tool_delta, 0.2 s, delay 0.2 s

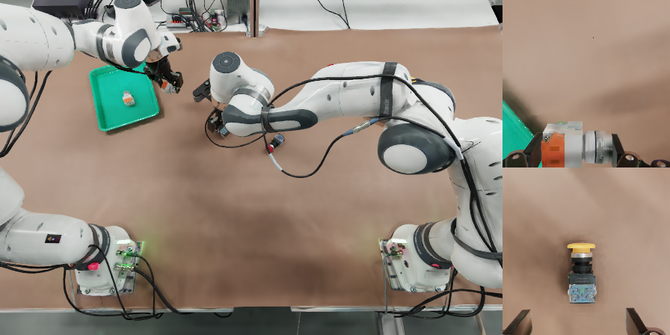R -109 841 489, -12 99 7, 67 3 74, 84. L -327 818 632, 0 100 0, 95 0 -30, 61. Camera 934, -1 94 34, 100 1 0

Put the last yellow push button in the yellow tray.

R506500500497499498501 L503499502500500500459
